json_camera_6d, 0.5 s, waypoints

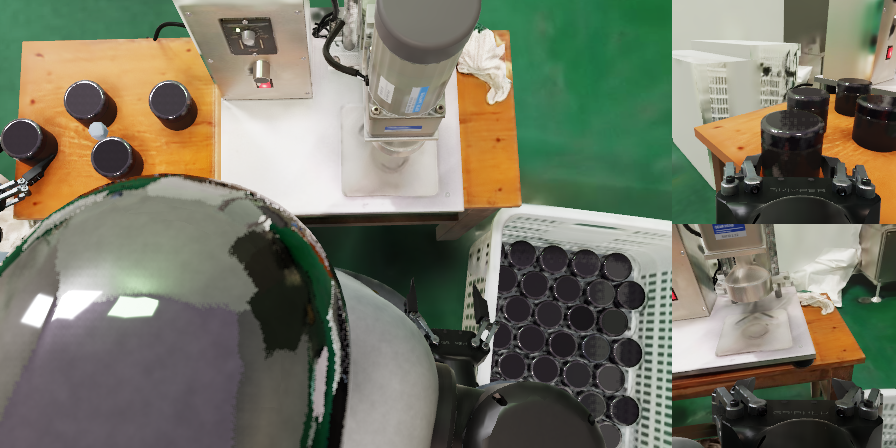R 147 83 885, 0 -76 66, 99 8 9, 84. L -471 -123 1013, 64 -66 39, 75 66 -11, 63. Camera 1461, 0 -16 -99
{"right": {"position": [0.147, 0.083, 0.885], "rotation": [0.124, -0.650, -0.750, 0.992, 0.082, 0.093], "gripper": 0.084}, "left": {"position": [-0.471, -0.123, 1.013], "rotation": [0.186, -0.357, -0.915, 0.745, 0.658, -0.105], "gripper": 0.063}}

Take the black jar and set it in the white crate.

{"right": {"position": [0.147, 0.083, 0.885], "rotation": [0.124, -0.650, -0.750, 0.992, 0.082, 0.093], "gripper": 0.084}, "left": {"position": [-0.470, -0.137, 0.932], "rotation": [0.186, -0.358, -0.915, 0.745, 0.659, -0.106], "gripper": 0.045}}
